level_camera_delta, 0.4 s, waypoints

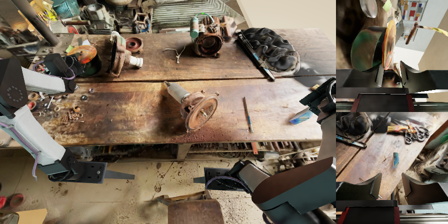R 519 434 233, 67 54 51, 60 0 -80, 62. L -470 519 572, -31 28 91, -10 -96 26, 48. Camera 613, -2 89 45, 100 2 0

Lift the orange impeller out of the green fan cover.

L498493501511497506501
